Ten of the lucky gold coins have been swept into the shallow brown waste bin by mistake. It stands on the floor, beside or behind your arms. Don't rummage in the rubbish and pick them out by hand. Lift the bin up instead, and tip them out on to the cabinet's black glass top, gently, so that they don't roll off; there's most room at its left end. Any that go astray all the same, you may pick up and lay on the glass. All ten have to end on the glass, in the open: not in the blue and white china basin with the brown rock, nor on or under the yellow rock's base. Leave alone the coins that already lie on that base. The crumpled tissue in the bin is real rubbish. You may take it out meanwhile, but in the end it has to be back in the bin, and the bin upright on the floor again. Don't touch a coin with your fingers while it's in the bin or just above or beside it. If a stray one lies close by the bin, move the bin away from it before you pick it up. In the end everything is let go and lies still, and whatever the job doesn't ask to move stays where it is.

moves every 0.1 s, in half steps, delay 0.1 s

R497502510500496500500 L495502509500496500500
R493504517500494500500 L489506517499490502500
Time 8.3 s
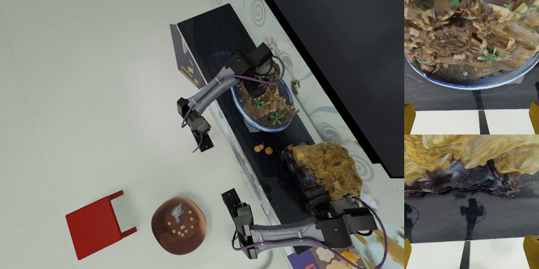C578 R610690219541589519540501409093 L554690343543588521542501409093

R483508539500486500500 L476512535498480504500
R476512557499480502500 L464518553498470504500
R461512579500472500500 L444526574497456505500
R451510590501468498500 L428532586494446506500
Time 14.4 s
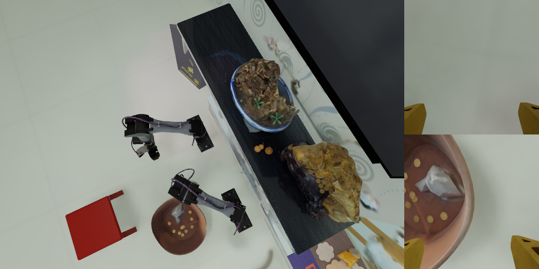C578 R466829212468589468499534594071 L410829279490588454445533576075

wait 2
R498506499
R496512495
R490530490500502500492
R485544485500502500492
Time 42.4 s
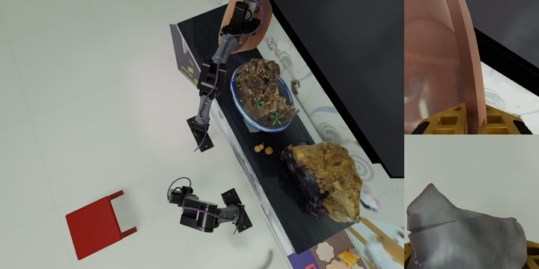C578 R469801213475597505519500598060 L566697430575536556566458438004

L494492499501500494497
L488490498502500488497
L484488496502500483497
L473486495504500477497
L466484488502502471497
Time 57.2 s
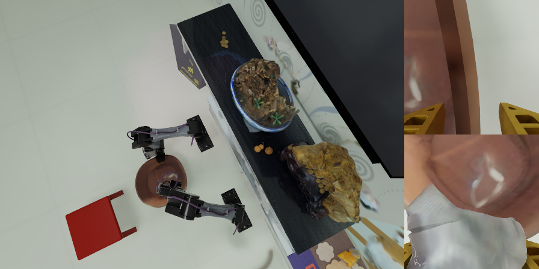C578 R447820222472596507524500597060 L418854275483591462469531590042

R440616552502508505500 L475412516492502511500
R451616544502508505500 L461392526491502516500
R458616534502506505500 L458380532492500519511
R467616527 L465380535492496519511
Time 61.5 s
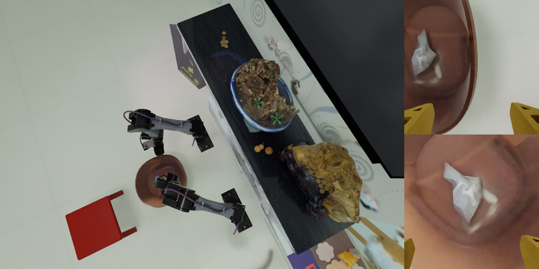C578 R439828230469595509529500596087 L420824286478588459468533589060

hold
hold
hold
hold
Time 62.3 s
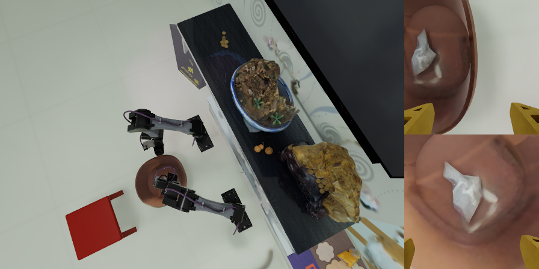C578 R439828230469595509529500596087 L420824286478588459468533589060

hold
hold
hold
hold
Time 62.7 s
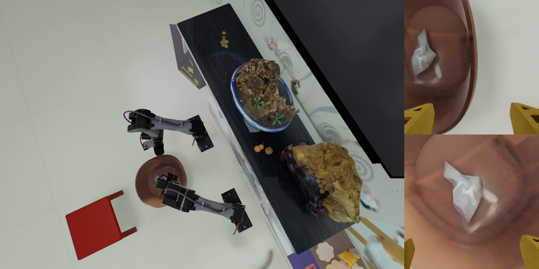C578 R439828230469595509529500596087 L420824286478588459468533589060

done
